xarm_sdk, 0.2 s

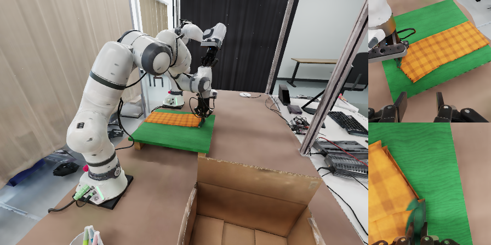R 341 34 134, 3 3 -100, 98 -18 3, 12. L 301 289 420, -23 -52 -82, -92 40 0, 42. Camera 456 -922 649, -22 84 -49, 97 25 0
right.set_servo_cartesian([340.5, 33.8, 133.8, 178.4, -2.0, 79.6])
right.set_gripper_position(113)
left.set_servo_cartesian([301.4, 288.6, 419.8, -180.0, -34.9, -113.7])
left.set_gripper_position(402)

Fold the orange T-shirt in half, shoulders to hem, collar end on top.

right.set_servo_cartesian([352.1, 25.8, 211.4, 172.0, -5.3, 80.5])
right.set_gripper_position(0)
left.set_servo_cartesian([301.1, 288.3, 420.0, -180.0, -34.9, -113.7])
left.set_gripper_position(399)
